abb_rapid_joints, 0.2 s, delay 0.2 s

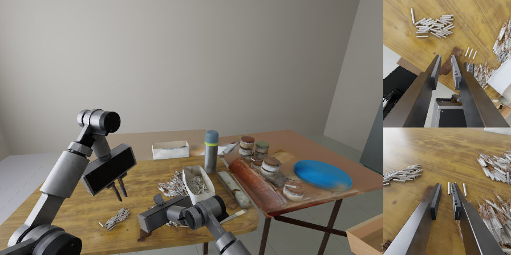R joints 151 -118 -109 -40 5 48 -3, 684 146 51, 68 49 -54, 59 -81 1, 15. L joints -152 -107 101 -70 -6 121 -77, 650 241 135, 18 -12 -98, 78 -59 21, 15. Torso joints 554. Base. Camera 128 1 581, 94 0 -34, 0 -100 1
T_ROB_R: MoveAbsJ [150.7,-118.4,-108.6,-40.3,5.4,47.8,-2.9], vmax, fine, tool0;
T_ROB_R: g_MoveTo 14.6;
T_ROB_L: MoveAbsJ [-152.1,-106.9,100.9,-69.7,-5.5,121.0,-76.7], vmax, fine, tool0;
T_ROB_L: g_MoveTo 15.1;
Set_torso [553.8];
Set_base [0.0,0.0,0.0];

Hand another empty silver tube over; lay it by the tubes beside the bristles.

T_ROB_R: MoveAbsJ [147.5,-117.6,-108.6,-54.0,4.3,58.5,-2.9], vmax, fine, tool0;
T_ROB_R: g_MoveTo 14.4;
T_ROB_L: g_MoveTo 14.3;
